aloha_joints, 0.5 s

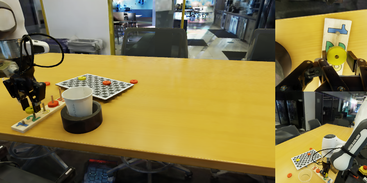R joints -2 -5 26 -163 3 160 16, 332 141 49, 0 0 -100, -8 100 0, 37. Camera -8 -364 349, 83 34 -44, 38 -93 -1
[-0.043, -0.082, 0.461, -2.851, 0.054, 2.785, 0.278, 0.44]

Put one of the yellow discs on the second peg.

[-0.052, -0.061, 0.462, -2.853, 0.026, 2.807, 0.296, 0.00]
